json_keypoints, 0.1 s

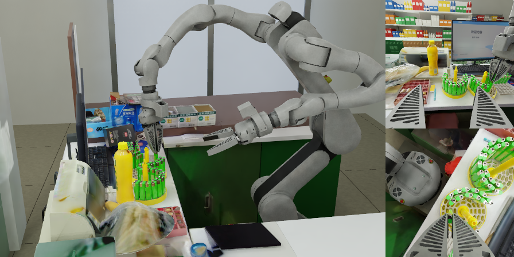R 523 20 108, -7 12 -99, 83 56 1, 9. L 340 249 210, 93 -2 -36, -2 -100 1, 118. Camera 567 1780 839, -10 -93 -34, -99 11 0
{"right": {"points": [531.4, 6.4, 226.9, 510.9, 12.4, 108.0, 534.7, 28.3, 108.1]}, "left": {"points": [228.5, 251.9, 253.2, 338.9, 179.9, 210.4, 341.7, 318.3, 209.0]}}

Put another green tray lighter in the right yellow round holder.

{"right": {"points": [531.3, 7.4, 225.1, 514.5, 15.9, 106.2, 531.1, 27.0, 106.3]}}
